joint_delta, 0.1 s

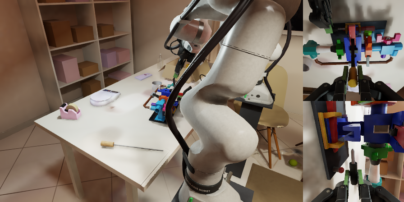R joints 48 27 19 -145 -125 106 79, 354 -82 66, 93 21 -30, 29 6 95, 14. L joints -129 17 73 -119 -1 131 113, 349 1 250, 29 5 -96, -21 98 -1, 17. Camera -104 936 642, 49 -73 -48, -83 -55 -1

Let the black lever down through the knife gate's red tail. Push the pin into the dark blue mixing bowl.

R500500500500500500500486 L510516488495492513500484
